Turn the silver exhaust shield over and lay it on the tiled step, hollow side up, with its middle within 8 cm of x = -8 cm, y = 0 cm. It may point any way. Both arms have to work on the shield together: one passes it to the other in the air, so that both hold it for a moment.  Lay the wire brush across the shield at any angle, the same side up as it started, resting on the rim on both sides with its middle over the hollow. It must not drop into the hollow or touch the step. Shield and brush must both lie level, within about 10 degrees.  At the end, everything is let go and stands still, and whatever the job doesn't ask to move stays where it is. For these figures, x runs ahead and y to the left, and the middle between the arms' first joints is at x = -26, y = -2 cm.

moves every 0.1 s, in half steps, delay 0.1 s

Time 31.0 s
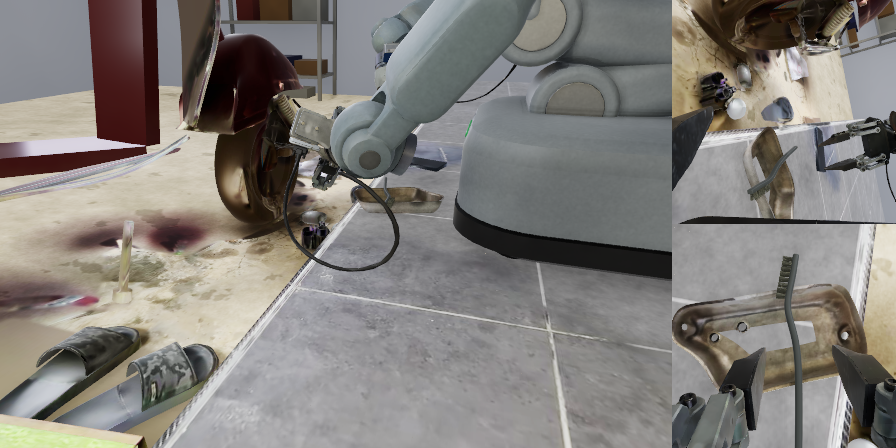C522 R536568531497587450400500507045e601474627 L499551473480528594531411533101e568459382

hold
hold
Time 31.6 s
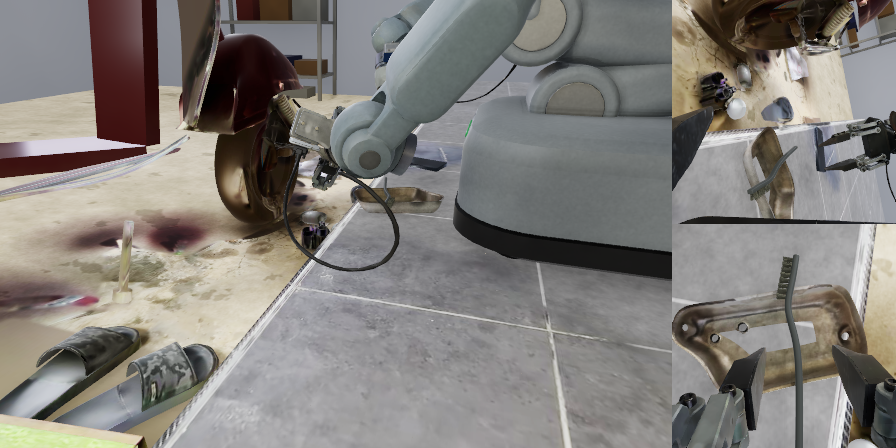C522 R536568531497587450400500507045e601474627 L499551473480528594531411533101e568459382

hold
hold
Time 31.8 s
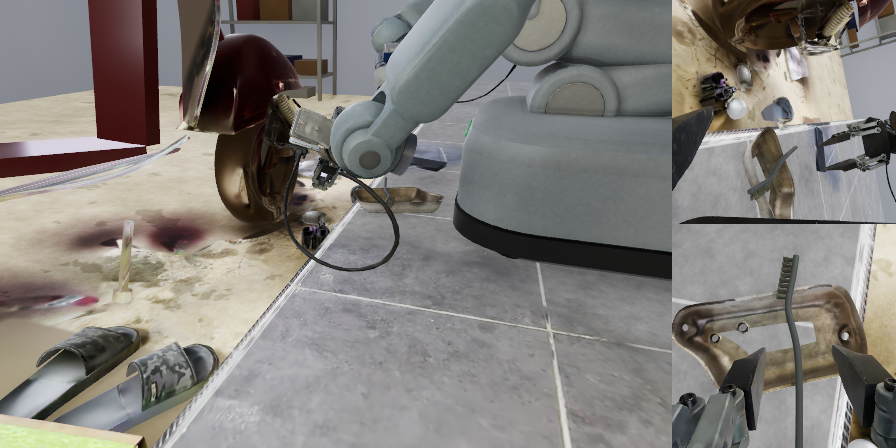C522 R536568531497587450400500507045e601474627 L499551473480528594531411533101e568459382

hold
hold
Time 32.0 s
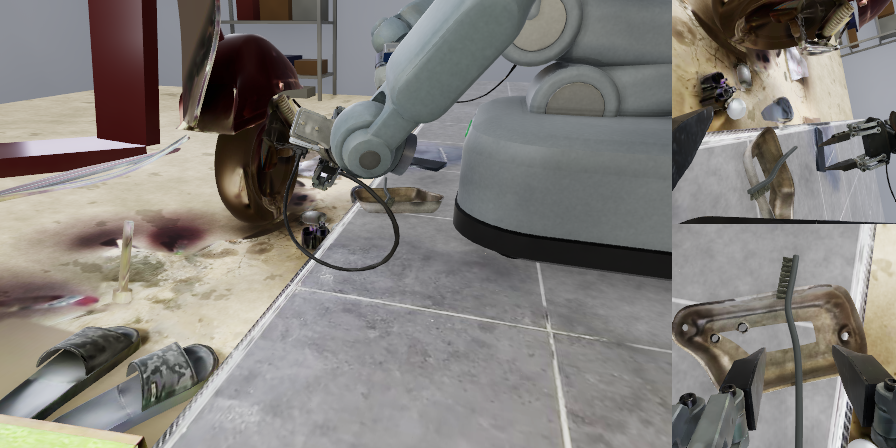C522 R536567531497587450400500507045e601474627 L499551473480528594531411533101e568459382

hold
hold
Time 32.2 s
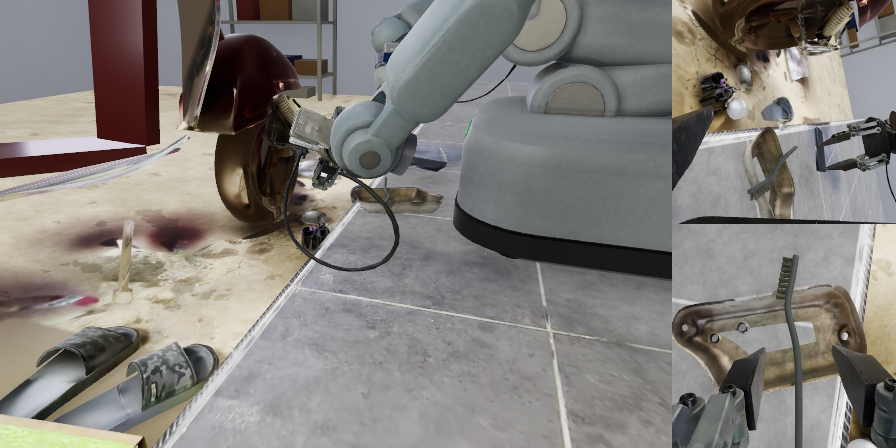C522 R536567531497587450400500507045e601474627 L499551473480528594531411533101e568459382

done
